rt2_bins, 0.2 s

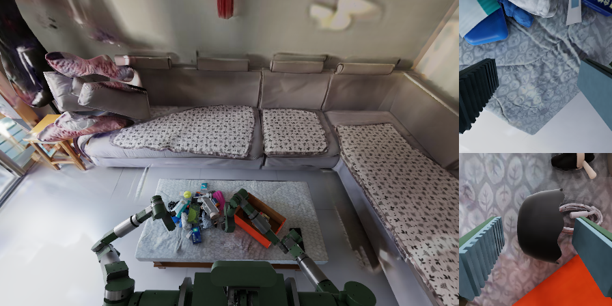R 448 40 63, -1 14 -99, 99 11 0, 57. L 416 363 150, 4 -3 -100, -80 -60 -1, 68. Camera -75 43 1275, 68 -1 -73, 1 -100 2

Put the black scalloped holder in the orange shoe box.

0 128 129 122 129 129 128 104 128 128 128 128 128 128 51
